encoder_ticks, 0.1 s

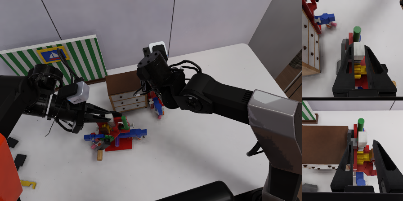R joints 41 114 -98 22 -34 24, 437 -84 193, 85 -1 -53, -1 -100 0, 26. L joints -17 122 -114 70 -59 77, 329 80 174, -17 -85 -50, -98 17 4, 14. Camera 58 25 663, 51 -13 -85, -26 -97 0
2513,3349,937,2297,1659,2321,26,1850,3431,752,2844,1377,2919,14

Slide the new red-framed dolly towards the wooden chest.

2514,3348,935,2298,1656,2324,27,1852,3427,736,2846,1371,2921,0
